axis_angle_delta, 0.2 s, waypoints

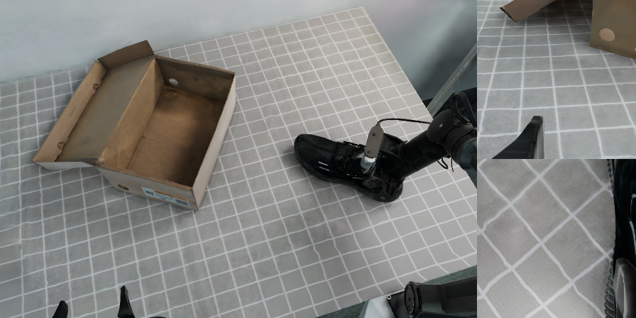R 263 -312 71, 11 31 -94, 76 -64 -12, 6. L 172 283 113, 92 -6 -40, -6 -100 1, 100. Camera 26 58 810, 44 -13 -89, -28 -96 0

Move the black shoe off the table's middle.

right position: 0.4 -0.2 0.5; rotation: 0.65 -0.76 0.03 1.5; gripper: 0.0
